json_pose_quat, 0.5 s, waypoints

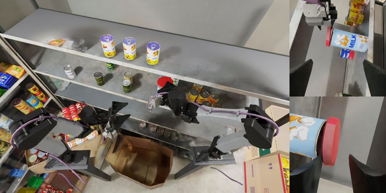R 324 -153 523, 90 33 -28, 26 11 96, 45. L 196 73 487, 8 -100 3, -25 -5 -97, 87. Camera -187 -7 1199, 55 -2 -83, -3 -100 0
{"right": {"position": [0.324, -0.153, 0.523], "rotation": [0.349, 0.453, 0.659, 0.488], "gripper": 0.045}, "left": {"position": [0.196, 0.073, 0.487], "rotation": [0.063, 0.117, -0.685, 0.717], "gripper": 0.087}}

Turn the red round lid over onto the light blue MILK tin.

{"right": {"position": [0.304, -0.160, 0.525], "rotation": [0.350, 0.455, 0.657, 0.489], "gripper": 0.046}}
